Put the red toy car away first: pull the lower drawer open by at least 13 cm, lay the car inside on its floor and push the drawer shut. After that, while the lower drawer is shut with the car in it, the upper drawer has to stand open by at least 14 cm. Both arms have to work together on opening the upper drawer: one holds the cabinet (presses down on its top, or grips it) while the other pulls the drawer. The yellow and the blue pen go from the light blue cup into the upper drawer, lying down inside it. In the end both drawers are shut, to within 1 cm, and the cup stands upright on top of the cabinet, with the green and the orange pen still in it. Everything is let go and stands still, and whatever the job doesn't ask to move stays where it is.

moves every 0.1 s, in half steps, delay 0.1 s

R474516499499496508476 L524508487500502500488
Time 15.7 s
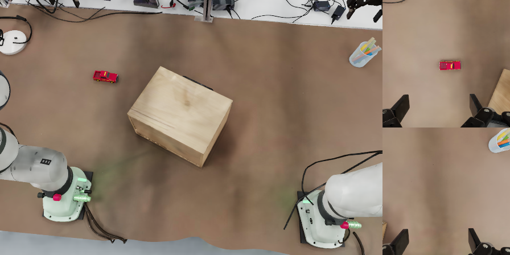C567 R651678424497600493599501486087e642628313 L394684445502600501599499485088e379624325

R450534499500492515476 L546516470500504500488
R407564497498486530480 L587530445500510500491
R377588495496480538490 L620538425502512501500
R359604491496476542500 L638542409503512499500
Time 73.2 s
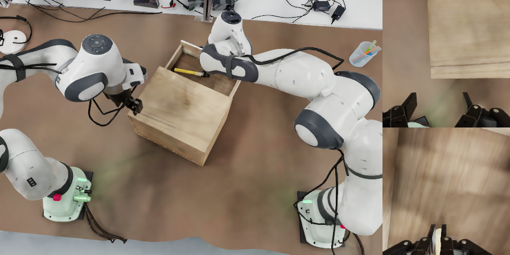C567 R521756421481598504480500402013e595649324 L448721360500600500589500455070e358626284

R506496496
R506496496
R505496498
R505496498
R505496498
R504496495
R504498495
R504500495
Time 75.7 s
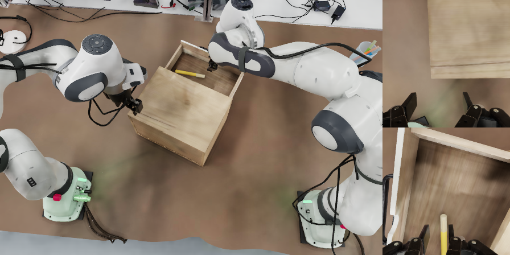C567 R528737420482598505480502402032e603640317 L448721360500600500589500455070e358626284

R661450430500496500500
R679460434503490499500
R677472453510482498500
R671480472517478497500
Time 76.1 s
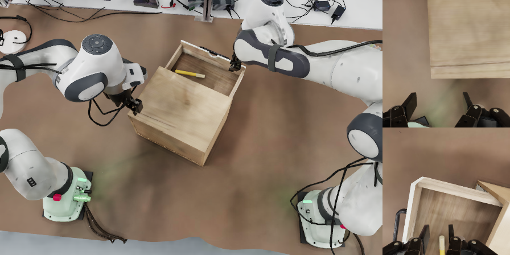C567 R551729413484599505481502402032e617629308 L448721360500600500589500455070e358626284

R664492493522472495500
R659498508527468495500
R663502523530464492500
R667504534533462491500
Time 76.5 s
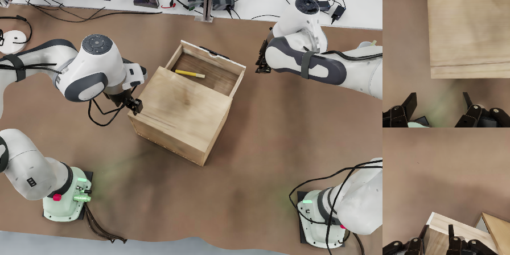C567 R577729412488598512493512401032e631624299 L448721360500600500589500455070e358626284

R669502539534462489500
R670500542534460489500
R671498545534460489500
R672496547534460487500
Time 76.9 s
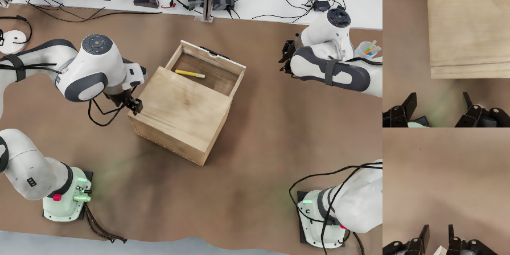C567 R603732416490596525512526404032e640623294 L448721360500600500589500455070e358626284

R674496548534460487500
R674496548535460485500
R673496550536460488500
R668494552534462487500
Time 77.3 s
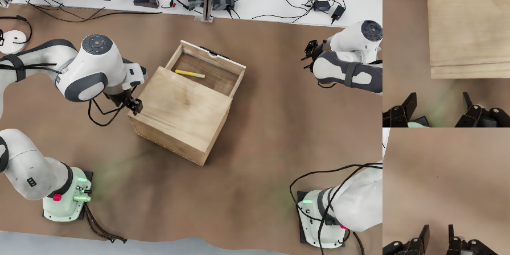C567 R629734422490592538531539413032e646622292 L448721360500600500589500455070e358626284

R623488545526472490500
R612488549525474487500
R581484548523480488500
R592488553524480487500
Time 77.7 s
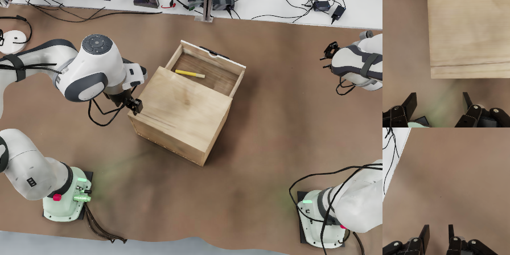C567 R648736424486588546544547424032e649623293 L448721360500600500589500455070e358626284

R592484555522482486500
R609484560523480484500
R603474564523482482500
R620474570524478480500
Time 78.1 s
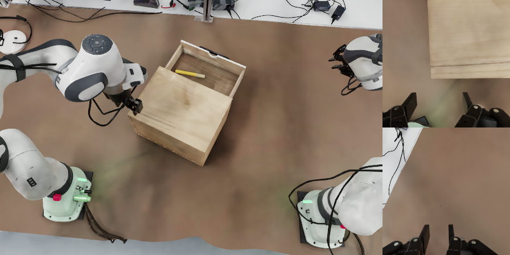C567 R659738425483584552551553432032e648623297 L448721360500600500589500455070e358626284

R602470570522480481500
R630472577527476479500
R656476582531470475500
R683482585537466473500
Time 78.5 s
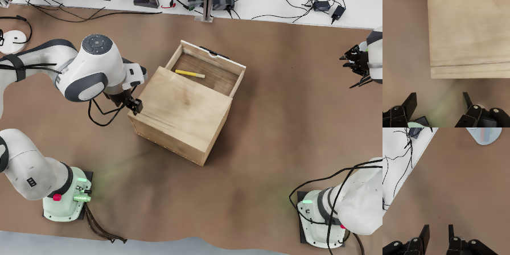C567 R673738428479579558558558443032e642625304 L448721360500600500589500455070e358626284

R698488587537464471500
R699496590537462471500
R696506591535460472500
R688516594533460471500
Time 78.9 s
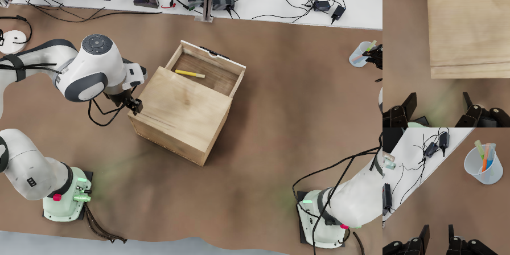C567 R698736434475569568570562464032e641631319 L448721360500600500589500455070e358626284

R681528595530462472500
R670554605529462474500
R661576615529462476500
R632590615525466478500
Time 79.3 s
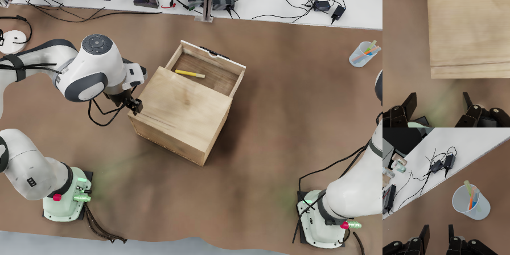C567 R724738441470560574579559485032e652644336 L448721360500600500589500455070e358626284

R608600610519470482500
R565580589513476486500
R534552570509482491500
R513526554508486493500
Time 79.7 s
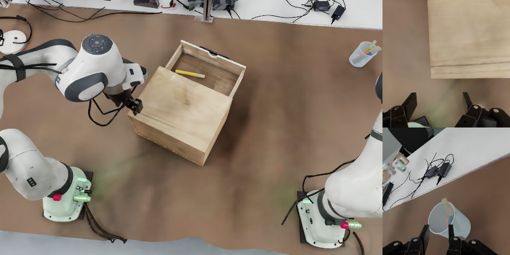C567 R739749450466556575583555497032e666661346 L448721360500600500589500455070e358626284

R504508544507490494500
R502502534508492497500
R503504528508494497500
R503508523505494498500
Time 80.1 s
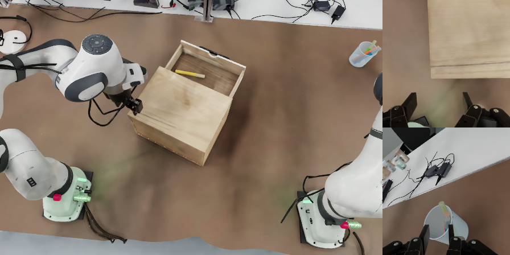C567 R740750454465556575585553500032e668666348 L448721360500600500589500455070e358626284

R503508517503494497500
R501504513
R500498509
R498494504
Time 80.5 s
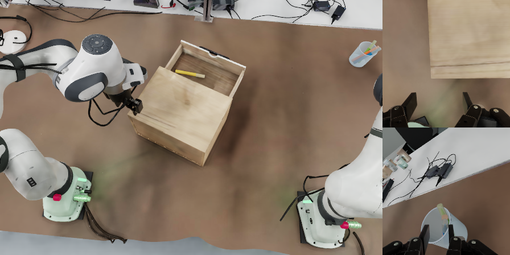C567 R740752456463555575585553503032e670669348 L448721360500600500589500455070e358626284

R498494499
R497496497
R498498495
R498498495
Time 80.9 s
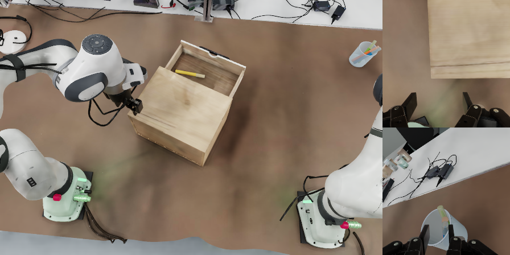C567 R740751456463555575585552503032e670669349 L448721360500600500589500455070e358626284

R498498495
R498498495
R498498495
R498498495
R498498495
R498498495
R497498497
R497496497
R496496498
R496496498
hold
R496500500
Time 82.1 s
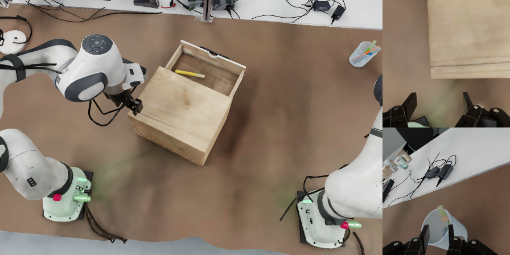C567 R740751456463555575585553503032e670669348 L448721360500600500589500455070e358626284

R496502500
R498504499
hold
hold
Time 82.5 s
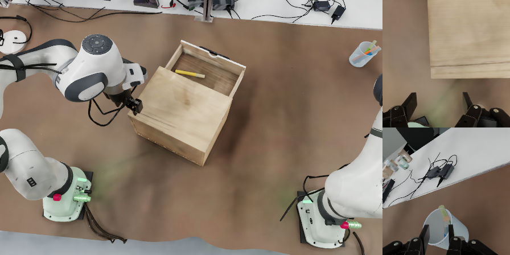C567 R740751456463555575585553503032e670668348 L448721360500600500589500455070e358626284

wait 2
R500518509
R496534518
R494546528500502500500
R493554534
R499548532
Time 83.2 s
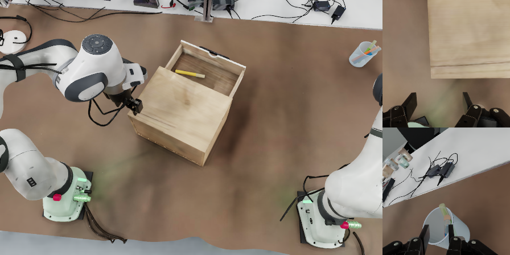C567 R738753457463555575585553503032e669669349 L448721360500600500589500455070e358626284

R503540537
R506530540
R507526543
R509522539
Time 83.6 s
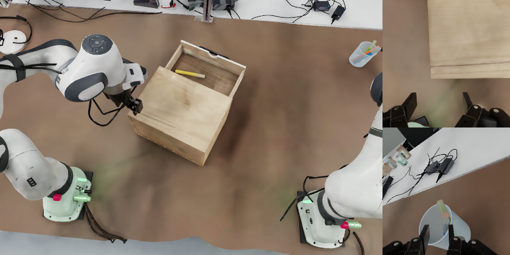C567 R736757459462556574585553503032e669671350 L448721360500600500589500455070e358626284

R509522537
R510522535
R509524537
R509526539
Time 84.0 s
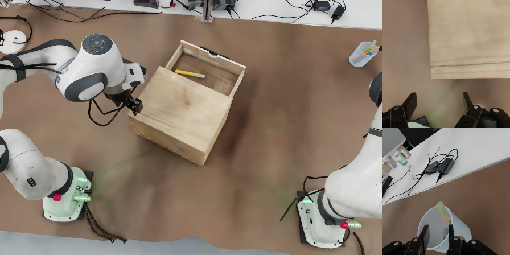C567 R735759461462556574585553504032e669672350 L448721360500600500589500455070e358626284

R509524537
R511522534
R514518528
R514514526
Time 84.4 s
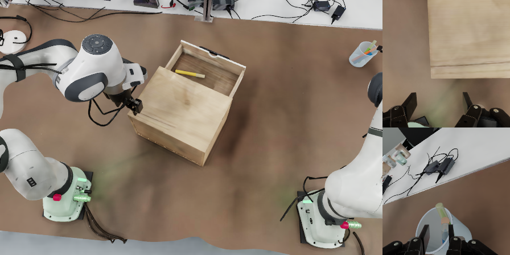C567 R734760462463556574585552504032e669674351 L448721360500600500589500455070e358626284

R513514524
R513512524
R512512521
R509508515
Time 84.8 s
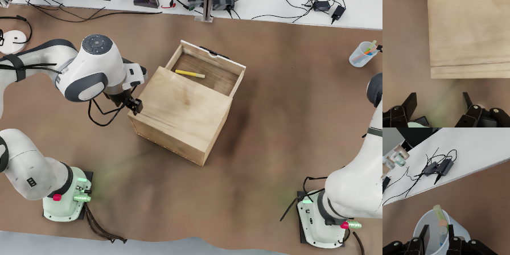C567 R735761464464555575585552503032e669675352 L448721360500600500589500455070e358626284

R507502510
R505498504
R502494501
R500494500
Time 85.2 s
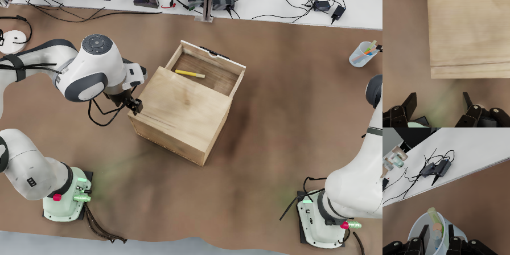C567 R736762466464555575585553502032e671678352 L448721360500600500589500455070e358626284

R496496498
R495498498
R495498498
R497498497
R497498497
R497498497
R497498497
R497498497
R497498497
R497498497
R497498497
R497498497
R497498497
R497498497
R495496496
R494494495
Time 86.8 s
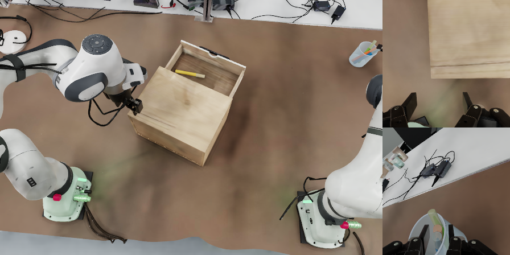C567 R736762466464555575585553502032e671678352 L448721360500600500589500455070e358626284

R494496495
R495496496
R497500497
R497502497
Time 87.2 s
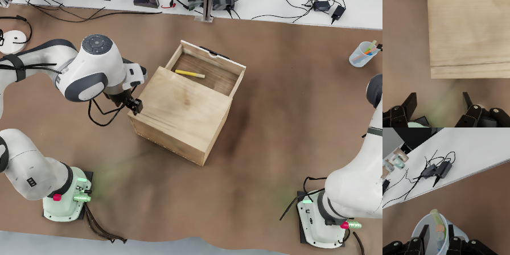C567 R736761466464554576585553502032e670677352 L448721360500600500589500455070e358626284

R497502497
hold
hold
hold
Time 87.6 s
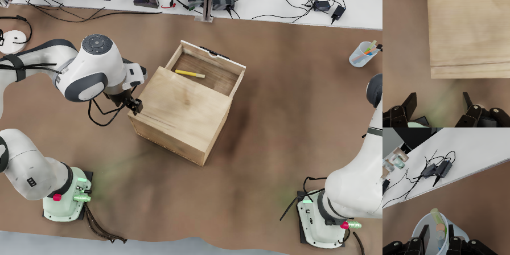C567 R735761465464555576585553502032e670676352 L448721360500600500589500455070e358626284

hold
hold
hold
R502500501500500500468
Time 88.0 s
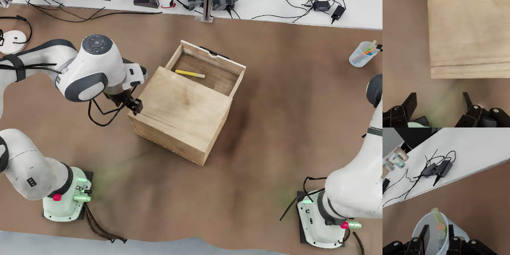C567 R735761465464555575585553502032e670676352 L448721360500600500589500455070e358626284

R502500501500500500468
R502498501500500500471
R502498501500500500481
R503482499500500500487
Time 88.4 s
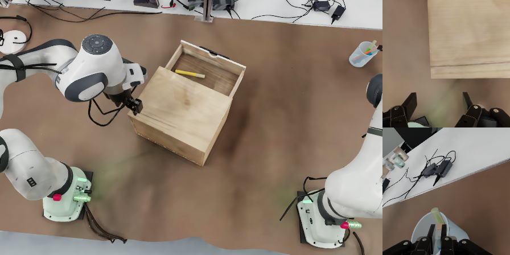C567 R735761465464555575585553502013e670676352 L448721360500600500589500455070e358626284

R504464500500500500487
R506430496500500500487
R506400492
R506380487
